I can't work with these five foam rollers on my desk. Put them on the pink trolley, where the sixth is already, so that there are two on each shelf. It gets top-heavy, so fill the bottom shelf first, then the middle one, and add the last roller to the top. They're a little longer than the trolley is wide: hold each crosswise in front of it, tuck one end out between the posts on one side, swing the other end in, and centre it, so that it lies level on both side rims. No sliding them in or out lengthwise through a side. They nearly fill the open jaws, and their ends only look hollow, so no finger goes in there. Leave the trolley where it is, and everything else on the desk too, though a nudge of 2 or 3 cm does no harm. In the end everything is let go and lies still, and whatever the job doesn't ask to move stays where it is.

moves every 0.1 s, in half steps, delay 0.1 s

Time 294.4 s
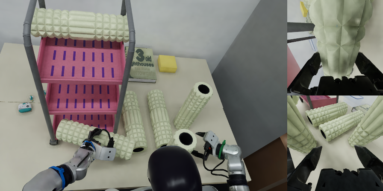C553 R593724363431555546549489587082e621699296 L493717353517569571487573433073e463663286

hold
hold
hold
L496494514491510505490
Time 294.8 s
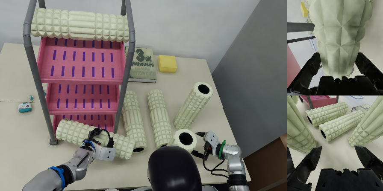C553 R593724363431555546549489587082e621699296 L493717353517569571486573433073e463663286

L492488527483522508490
L478486539489528506490
L468492538495528503490
L451496533509520497490
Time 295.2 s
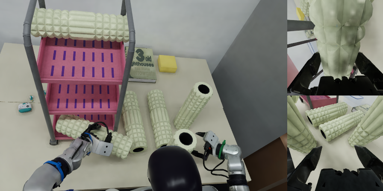C553 R593724363431555546549489587082e621699296 L490716357522574563476567430073e463663287

L441494532515512492490
L435494529524504489490
L435490529528500486490
L437488529532494487490
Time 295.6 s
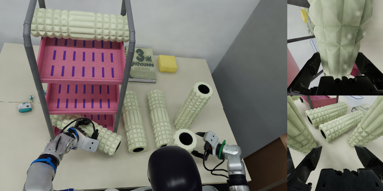C553 R593724363431555546549489587082e621699296 L479717362529568568473573438073e463664289

L434486533533490485490
L437484541534482487490
L438484549534478487490
L456480562534472487490
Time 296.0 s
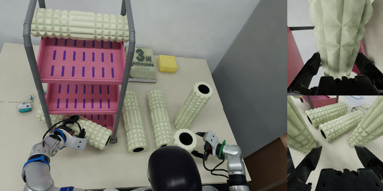C553 R593724363431555546549489587082e621699296 L469717367529554579481584450073e462667292

L475480573536468487490
L488478577536466489490
L494478578534466491490
L498474579533468493490e512536538
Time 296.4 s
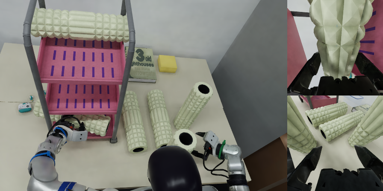C553 R593724363431555546549489587082e621699296 L467718378518538591492593463073e463672298

L507476576531470495490e516540543
L508468578533470497490
L513468577531470497490
L507470572529470498490
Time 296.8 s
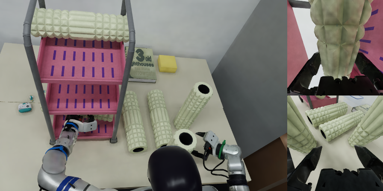C553 R593724363431555546549489587082e621699296 L470718391504524597499597476074e467679306

L513474563525476498490
L503474549520480499490
L494476540518482501490
L491476535516486500490
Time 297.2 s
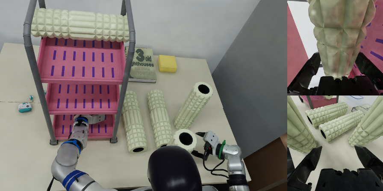C553 R593724363431555546549489587082e621699296 L473717400492513599502599487074e473685314

L495480532514490500490
L494482525512490500490
L493488517512494500490
L491492509510496501490
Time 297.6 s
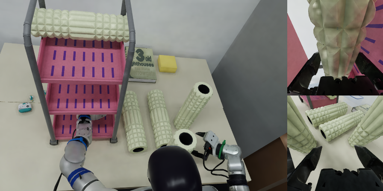C553 R593724363431555546549489587082e621699296 L473718404487509599502600491074e478688318

L491496505508498501490
L493502503506498501490
L495500503
L494498501
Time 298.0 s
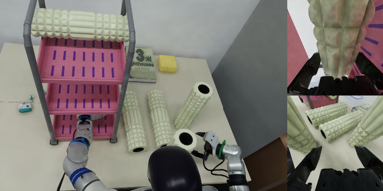C553 R593724363431555546549489587082e621699296 L473718405486503599502600497074e480691319

hold
L496500501
L496500501500500500514
L496500501500498500508
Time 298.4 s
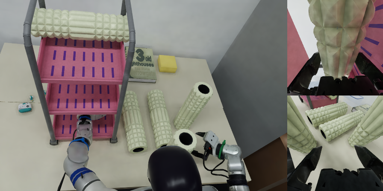C553 R593724363431555546549489587082e621699296 L473718405486502599502600498074e481691319

L496500501500498500506
hold
hold
L504500501
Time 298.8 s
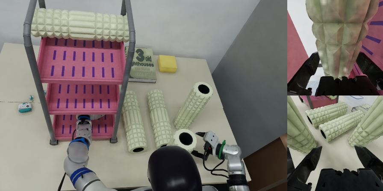C553 R593724363431555546549489587082e621699296 L472718405485502599501600498080e480691319

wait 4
L504494488
L504492476
L509496467
L508498461
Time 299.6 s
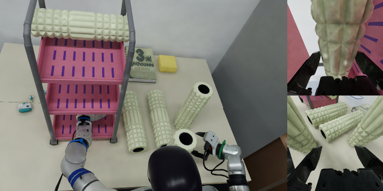C553 R593724363431555546549489587082e621699296 L472717403485503599501600497080e478690317

L510494445498502498500
L518492432497504493500
L537496419492506483500
L544498412492506474500
